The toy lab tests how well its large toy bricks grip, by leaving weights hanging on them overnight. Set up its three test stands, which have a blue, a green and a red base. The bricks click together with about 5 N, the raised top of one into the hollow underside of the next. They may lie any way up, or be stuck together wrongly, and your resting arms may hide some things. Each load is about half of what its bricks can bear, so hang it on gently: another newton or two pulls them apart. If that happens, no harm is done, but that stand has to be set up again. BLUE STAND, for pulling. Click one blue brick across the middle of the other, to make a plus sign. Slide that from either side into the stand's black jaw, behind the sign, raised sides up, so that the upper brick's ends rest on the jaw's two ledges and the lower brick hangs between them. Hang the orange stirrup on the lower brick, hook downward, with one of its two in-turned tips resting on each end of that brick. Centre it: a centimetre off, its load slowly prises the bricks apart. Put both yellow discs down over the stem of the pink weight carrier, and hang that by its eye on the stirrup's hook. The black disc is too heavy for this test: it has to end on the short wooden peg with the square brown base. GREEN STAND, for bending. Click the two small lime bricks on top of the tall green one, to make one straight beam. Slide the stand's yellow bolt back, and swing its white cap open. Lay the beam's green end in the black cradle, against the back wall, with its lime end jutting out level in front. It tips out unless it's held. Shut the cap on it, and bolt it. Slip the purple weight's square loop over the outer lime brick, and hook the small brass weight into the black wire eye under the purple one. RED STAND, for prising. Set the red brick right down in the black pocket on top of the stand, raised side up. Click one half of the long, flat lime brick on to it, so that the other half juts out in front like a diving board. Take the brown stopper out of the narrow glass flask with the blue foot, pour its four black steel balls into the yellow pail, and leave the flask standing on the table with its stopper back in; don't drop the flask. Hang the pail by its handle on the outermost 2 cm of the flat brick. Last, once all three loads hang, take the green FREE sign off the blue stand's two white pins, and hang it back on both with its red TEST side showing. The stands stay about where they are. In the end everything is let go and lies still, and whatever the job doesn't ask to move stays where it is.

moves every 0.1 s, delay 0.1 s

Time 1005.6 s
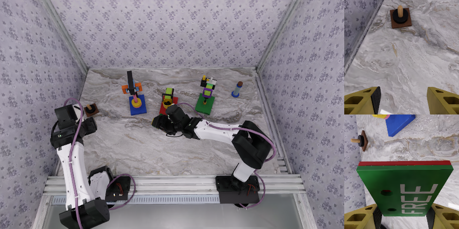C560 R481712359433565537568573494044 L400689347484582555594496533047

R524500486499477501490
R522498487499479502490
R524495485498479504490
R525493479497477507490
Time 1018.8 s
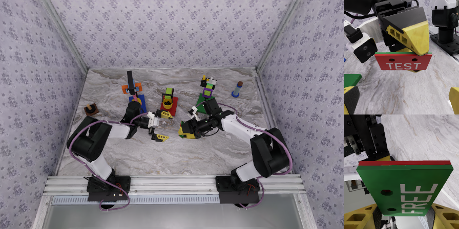C560 R508704343411544489543590509044 L499704355596518481478519404092

L501503499
L501503499
L501503499
L501503499
L501502499
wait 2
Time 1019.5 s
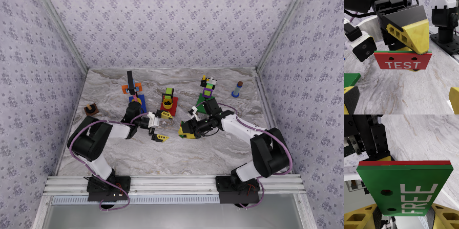C560 R508704343411544489543590509044 L499705355596518481477518404092

hold
L509502499
L518503498
L523503498500500499500
L522500500
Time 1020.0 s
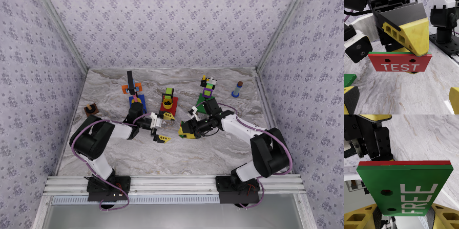C560 R508704343411544489543590509044 L502706353596519478475516404092

L515497504503498498500
L513495505503498498500
L512496504503498498500
L512498502502498498500
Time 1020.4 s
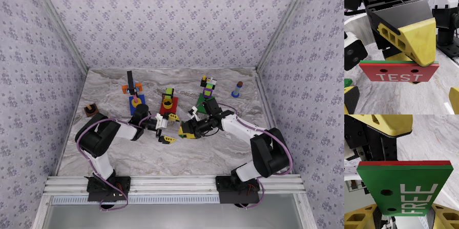C560 R508704343411544489543590509044 L508707353596518478475516404092

L508499502502498499500
L507498503502498499500
L507497503503498498500
L509497502502499498500
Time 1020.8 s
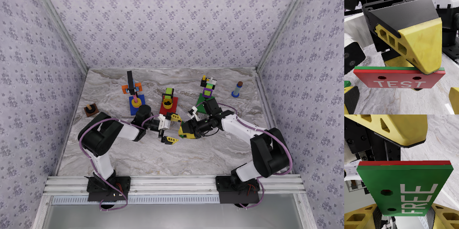C560 R508704343411544489543590509044 L511707353596518479476516404092

L509498501
L507497502
L504496503502498499500
L502497503502498499500
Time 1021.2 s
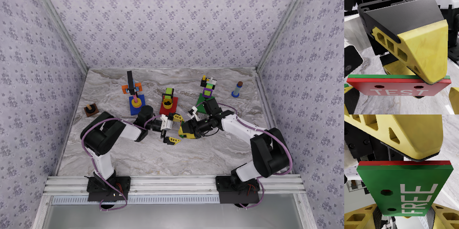C560 R508704343411544489543590509044 L513707352596518478476516404092

L501497503
L501497502
L500497502
L500497502
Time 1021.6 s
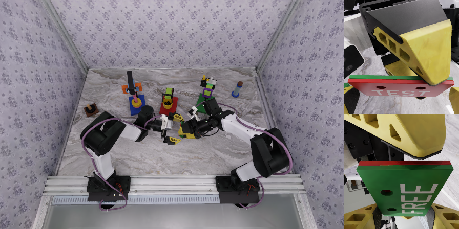C560 R508704343411544489543590509044 L513707352596518479476516404092

L500497502
L500497502
L500497502
L500497502
L500498501
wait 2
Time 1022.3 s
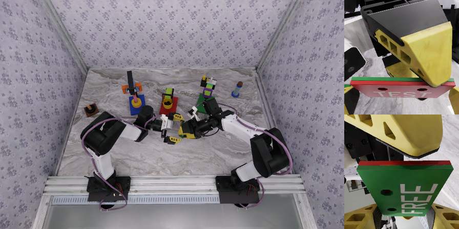C560 R508704343411544489543590509044 L513707353596517480477517404092

hold
L500500500501500500472
L500500500500500500472
L500500500500500500486
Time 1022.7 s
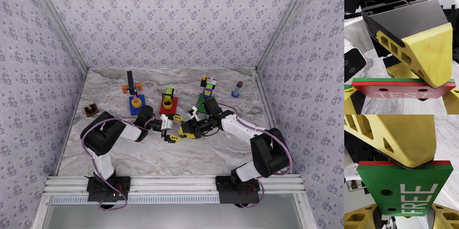C560 R508704343411544489543590509044 L513707353596517480477518404075

L500500500500500500490
L500500500500500500490
L500500500500500500489
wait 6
R500500500500500500530 L500503499498500501490
R500500500500500500530 L499506499496500503490
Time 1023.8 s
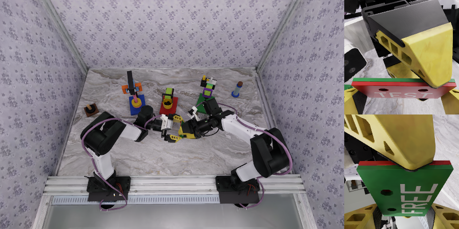C560 R508704343411544489543590509048 L513707353596517480477518404076

R500500500500500500519 L499506499496500503490
L499506498497500503490
R501501497497500499500 L499505498497500502490
R503503494495500498500 L499505498497501502490
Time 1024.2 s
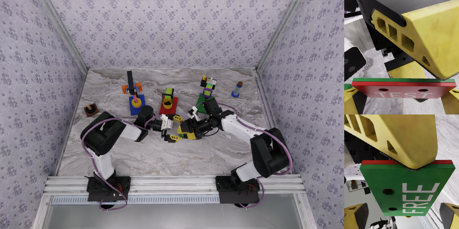C560 R508704343411544489543590509072 L513707353596518480477517404076

R513497496495500499500 L499502499499501501490
R523492499496500499500 L500498500501501499490
R529488500496500499500
R529486496496498500500
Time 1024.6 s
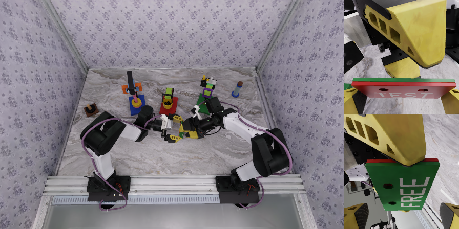C560 R513702346411546492545589508072 L513707353596517480477517404076

R525488489494496501500
R523489486493496502500
R522494486495496499500
R522497487496497496500
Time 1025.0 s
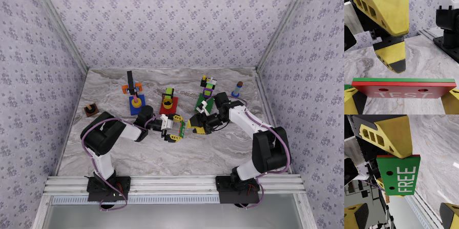C560 R521700348412547492546588509072 L514706353597517480477518404076

R515495487498497497500
R509494486499498498500
R509495487500498497500
R512496489501499495500
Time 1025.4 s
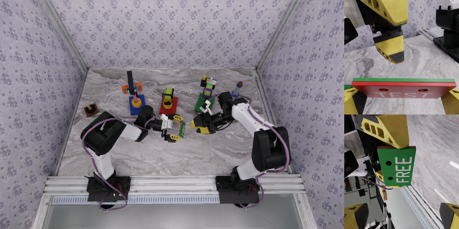C560 R524699347413549491548587511072 L514706353597517480477518404076

R511499490501500496500
R508502490501500498500
R510504491503500495500
R514506492505501492500
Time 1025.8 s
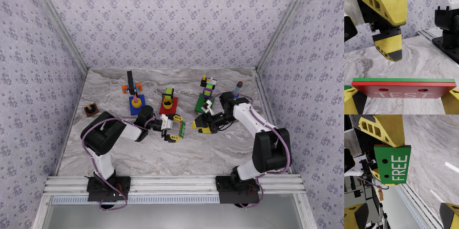C560 R525699347415552493550585514072 L514706353596517479477518404076

R521508494509503487500
R525510496512504483500
R529511499514505481500
R531512502514506479500
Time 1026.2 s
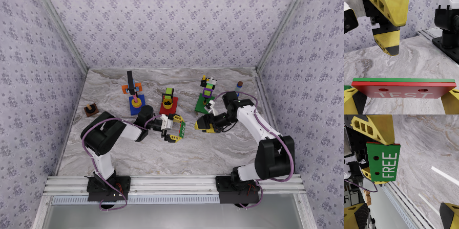C560 R530700347421561501560577521072 L514706353596517479476518404076

R534512504514508479500
R535512505514509478500
R537510506514510478500
R538508508514511479500
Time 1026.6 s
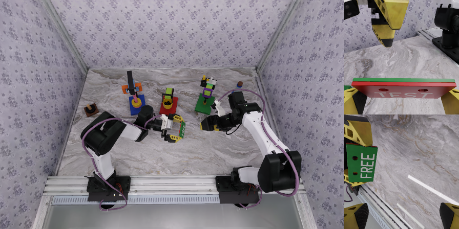C560 R540701350437575520577557529072 L514706353596517479476518404076

R540506509514512479500 L499496499
R541504509514513479500 L499492498
R541501509514514479500 L501491503495494504490
R542499508514515480500 L504490509490488507490
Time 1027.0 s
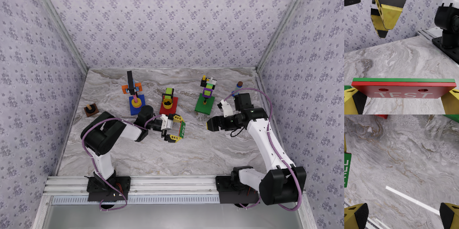C560 R550700353455581538589537527072 L513707353596517479477517404076

R543495509514516480500 L505489515487482509490
R545492509515517480500 L506489517485479510490
R545487509516518481500 L503494518483477511490
R546484508516519481500 L500498519482476512490
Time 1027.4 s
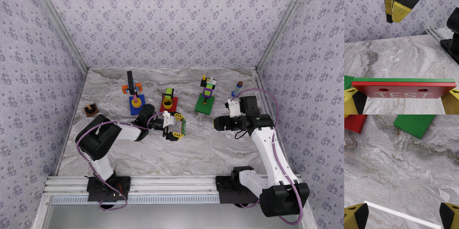C560 R559697355472580553596519521072 L515705356597522489488506401076

R543483507515518484500 L496499519483475512490
R539484506513517486500 L494498518483475512490
R529491505509513490500 L490497516484474512490
R519496504506509493500 L488496515485474512490
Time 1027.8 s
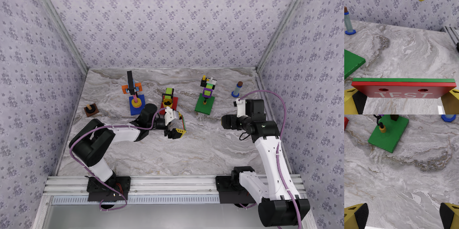C560 R570691357493574566600503508072 L514706360594534507512487402076

R512499503504506496500 L484496514486473511490
R509500502503505497500 L482497513487472511490
R508500502503504498500 L478498511488472511490
R507500502503504498500 L475496510489472511490
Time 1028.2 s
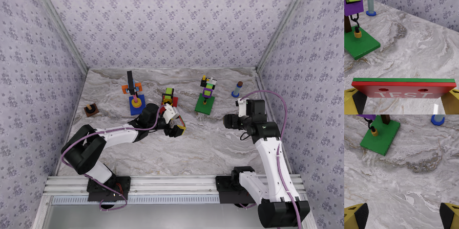C560 R571691357496574567600500506072 L510706362586546522535477409076

R507500502503503498500 L470494510490471510490
R507500502503504498500 L467492509491470510490
R506500502503503498500 L464492507493470510490
R506500502503503498500 L461491505494470510490
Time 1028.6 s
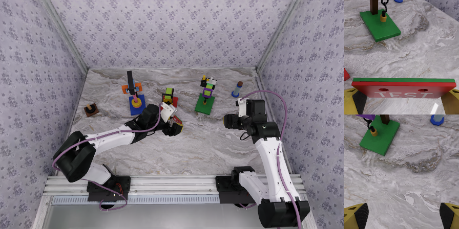C560 R572691357496574567600500505072 L504706363576556534556473422076

R506500502503503499500 L457490504495469510490
R506500502503503499500 L453488503497468510490
R506500502503503499500 L450485504499468510490
R506500502503503499500 L446484504500468510490
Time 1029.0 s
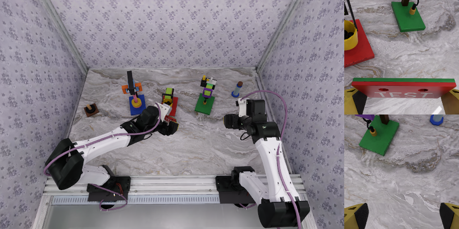C560 R572691357496574567600500505072 L492704362557565550578475443076

R505500502503503499500 L448484507501471509490
R505500501503503499500 L452485508502474508490
R504501501502502499500 L455485508503477507490
R504501501502502499500 L456485508503479507490
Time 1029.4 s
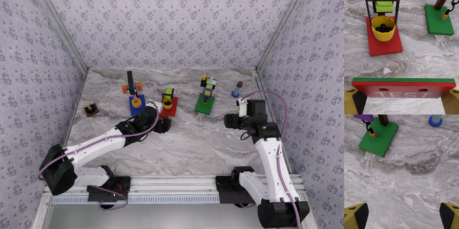C560 R572691357497573568600500505072 L482701364540569560591481462076

R504501501502502499500 L451479509505477507490
R504501501502502499500 L446474512506474508490
R504502501502502499500 L452476510506477507490
R504502501501502498500 L456480510505480507490
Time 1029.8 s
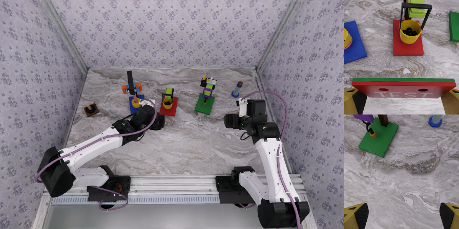C560 R572691357497573568600500505072 L473698366527570566596485476076

R504501501501502498500 L458486509503482508490
R504501501502502499500 L458486510503482509490
R504501501 L459487511503482510490
R504501501 L455484512503480511490
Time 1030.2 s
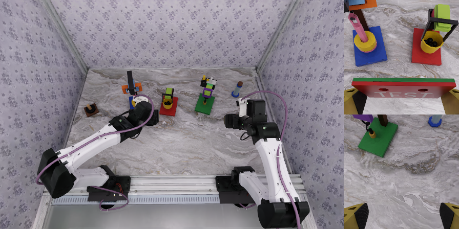C560 R572691357497573568600500504072 L465694369514570570599490490076

R504501500 L451484513502479511490
R503501500 L453484510502480511490
R503501500 L458486509502483510490
R503501500 L464489507501486509490
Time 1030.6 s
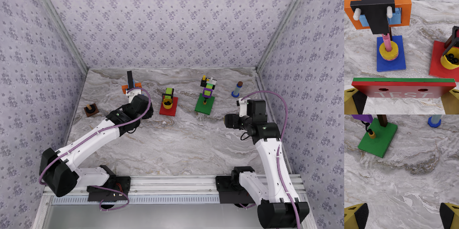C560 R572691357497573569600500504072 L456689374498568573600495507076

R503502500 L468492506501488508490
R503502500 L476493507502491507490
R503502500 L484493507502494505490
R503501501 L488493507502496504490
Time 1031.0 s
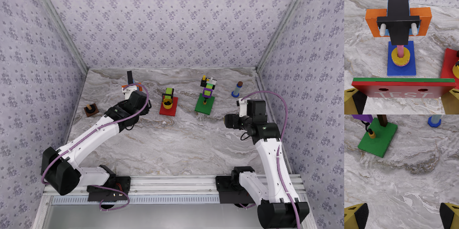C560 R572691357497573568600500504072 L452689376492569572599498513076

R503501501 L491491508503497503490
R503500501 L493490508504498502490
R503500501 L495490510504499502490
R503501500 L496490510504499502490
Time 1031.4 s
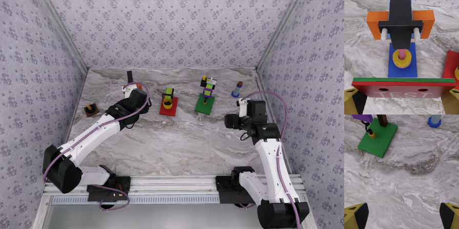C560 R572691357497573569600500504072 L451688378492568572599498514076

R503501500 L496490508504499502490
R503501500 L495491506503499502490
R503500501 L494491504503499502490
R503500501 L494491503503499502490
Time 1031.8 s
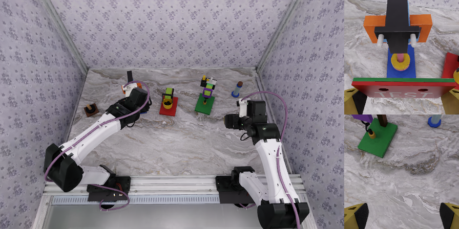C560 R572691357497572569600500504072 L452688379492568573599497514076

R503500501 L494492503503499502490
R503500501 L494492503503499502490
R502500500 L494492503503499502490
R502500500 L493492502503499502490
R502500500 L493492502503498502490
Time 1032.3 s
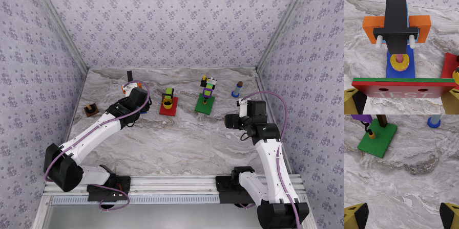C560 R573691357497572569600500504072 L452688380492568573599497513076

R502501500 L494492502503498502490
R502501500 L494493501502499502490
R502501500 L494493501502498502490
R502500501 L494493501502498502490
R502500501 L494493501503498502490
L494494501502498502490
L494494501502498502490
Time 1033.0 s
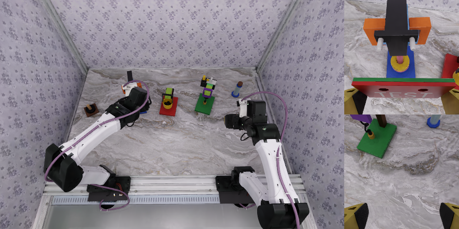C560 R573691358498572569600500503072 L452688380492567573599497513076

L494494501502498502490
L494494501502498502490
L494494501502498502490
L494494501502498502490
L494495501502499502490
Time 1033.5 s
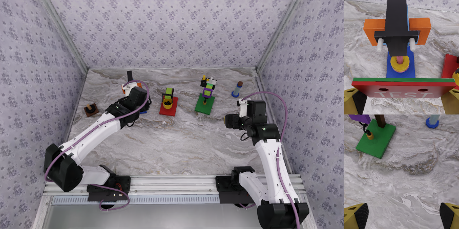C560 R573691358499572569600499503072 L451687380492567574599497513076

L495496500
L497497500
L498497499
L498497499
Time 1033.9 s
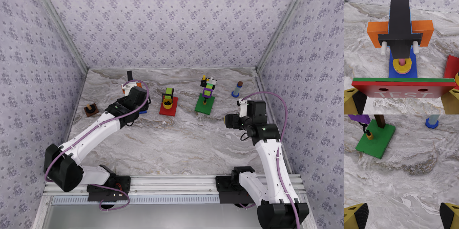C560 R573691358499572570600499503072 L451687380491567574599499514076

L498497499
L499497499
L498497499
L498497499
L499497499
L499497499
L499497499
L499497499
L499497499
L499497499
L499498499
L499498499
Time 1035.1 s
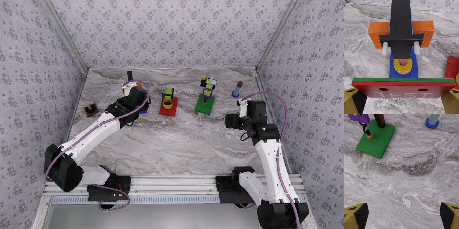C560 R573691358499572570600499503072 L450686381490566574599499514076

L500498499
L500498499
L500498499
L500498499
L500498499
L500498499
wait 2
L499501502
L498502505500499500490
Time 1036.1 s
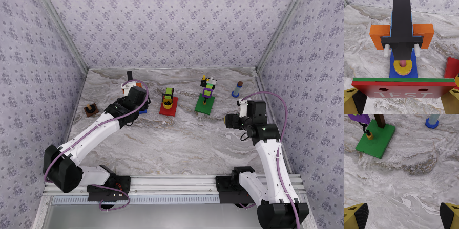C560 R573691358499572570600499503072 L450686381491566575599498514076

L498502505
L497503507
L497504509500500500490
L498504508
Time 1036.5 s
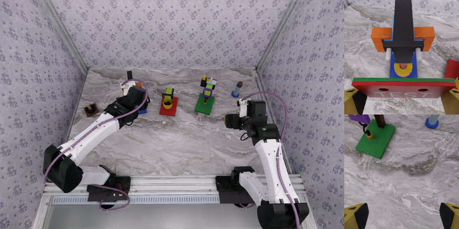C560 R573691358499572570600499503072 L449685382490565576599498515076

L500506506
L503507504
L503508503
L502509502
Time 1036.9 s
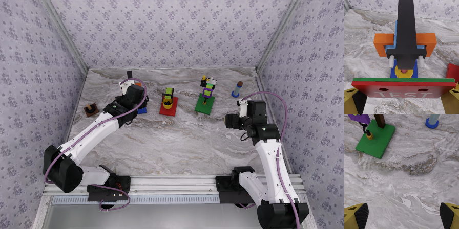C560 R573691358499572570600499503072 L449684383490563577599497515076

L502509502
L502509502
L502509502
L502509502
L502509502
L503509502
L503508501
L502506501
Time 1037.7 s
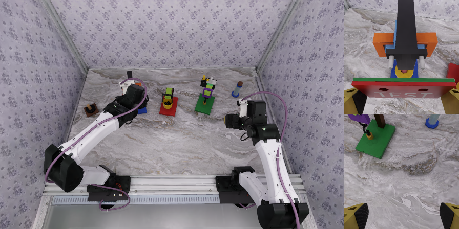C560 R573691358499572570600499503072 L449685383490564576599498515076

L502505501
L502505500
L502505500
L502505500
L502505500
L502506500
L502505500
L501504500
L501503500
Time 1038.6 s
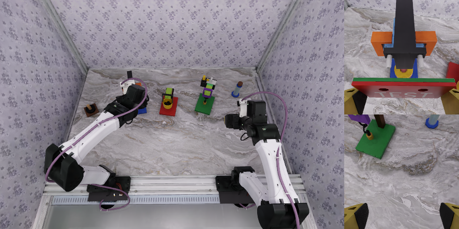C560 R573691358499572570600499503072 L449685383490564576599498515076

L501503500
L501503500
L501503500
L501503500
L500502500
L499501503
L499501505501500500490
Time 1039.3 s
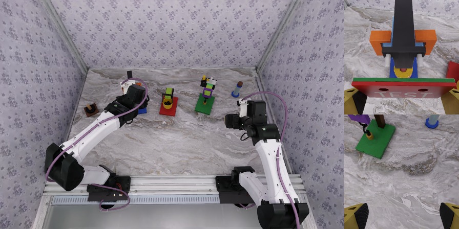C560 R573691358499572570600499503072 L449686384490565575599498514076

L499500505
L500499504
L499500502
hold
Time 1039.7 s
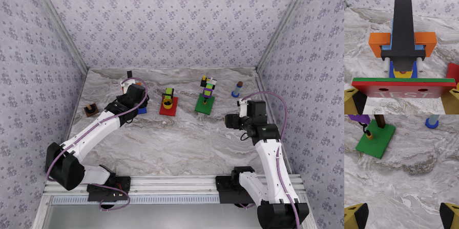C560 R573691358499572570600499503072 L449686385490564576599498514076

hold
hold
hold
L499502501
L499503502
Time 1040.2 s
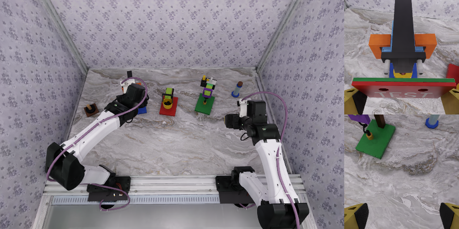C560 R573691358499572570600499503072 L449686385491564576599497515076

L499503504
L499504504
L500503503
hold
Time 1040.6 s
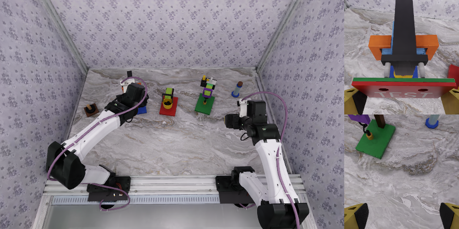C560 R573691358499572570600499503072 L449687386490564576599498515076

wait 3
L500501502
L499501503500501499490
L499500505
L499500505
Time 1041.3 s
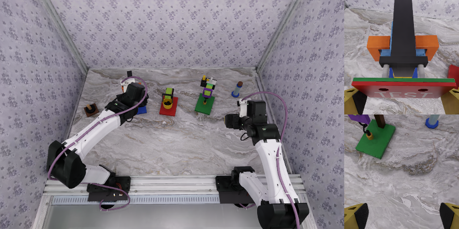C560 R573691358499572570600499503072 L448687387491564576599497514076

L500500505
L499501506501500500490
L499500506
L499501506
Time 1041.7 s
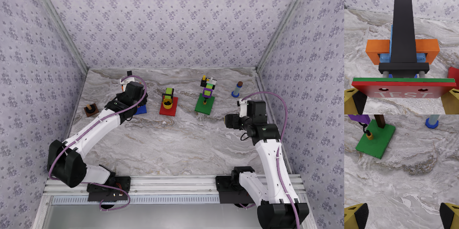C560 R573691358499572570600499503072 L448687389491564577599497514076

L499500504
L500500502
hold
hold
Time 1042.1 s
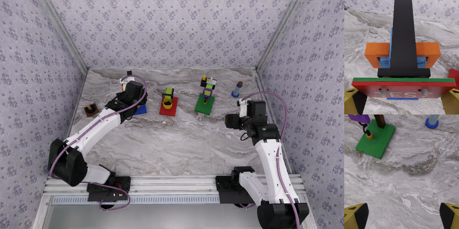C560 R573691358499572570600499503072 L448687390491563577599497514076

L500500500500501500518
L500500500500501500518
L500500500500500500513
hold
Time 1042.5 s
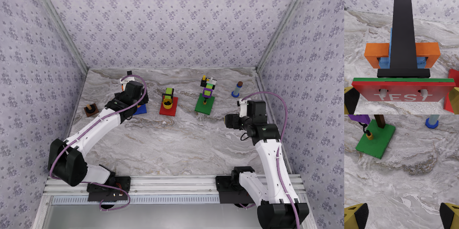C560 R573691358499572570600499503072 L448687390492563577599497514092

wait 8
L498497494500500502500
L497493489500499504500
L498494480500499503500
L498494472500499503500
L499494465501498501500
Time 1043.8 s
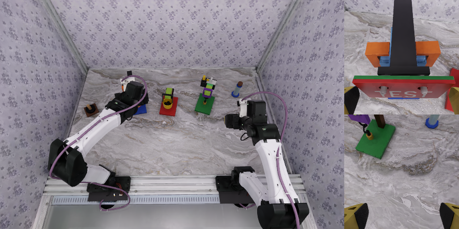C560 R573691358499572570600499503072 L449687388491563577599498513092

L497496463501496499500
L492499465499496499500
L487501467498496501500
L477504469494498502500
